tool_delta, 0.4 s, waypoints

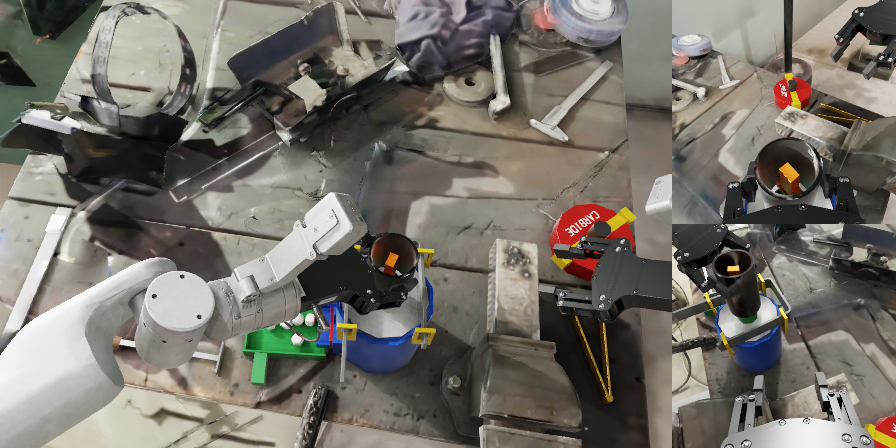R 247 607 258, -73 57 37, 46 0 89, 48. L 61 627 278, 81 41 41, 45 0 -89, 56. Camera 879, 0 89 46, 100 0 0

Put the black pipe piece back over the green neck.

R500500500500500500501 L482501507500499499459
